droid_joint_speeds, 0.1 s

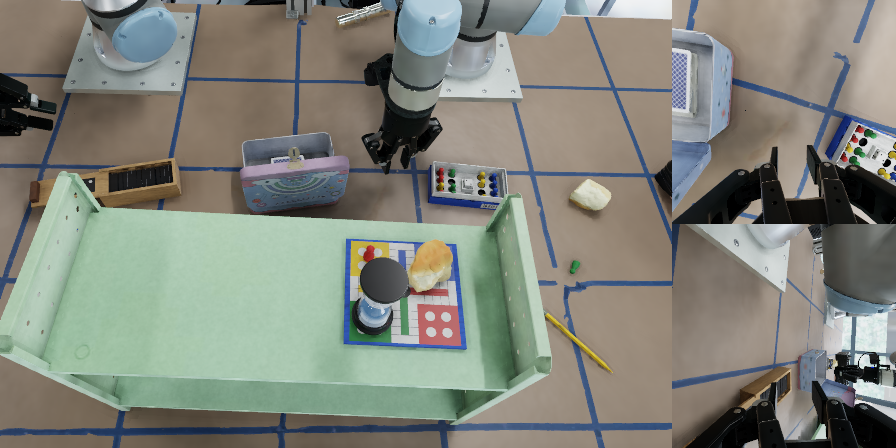R joints 34 -81 120 -71 -70 -258, 305 -420 136, -17 85 -50, -10 49 87, 40. L joints -99 -87 -131 -50 91 -208, 364 182 95, 1 0 -100, -32 95 0, 35. Camera 889 38 807, -49 5 -87, 1 100 5

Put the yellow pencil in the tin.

[0.00, 0.00, 0.00, 0.00, 0.00, 0.00, 0.55, 0.76, 0.11, -0.09, 0.00, -0.02, 0.55, 0.61]
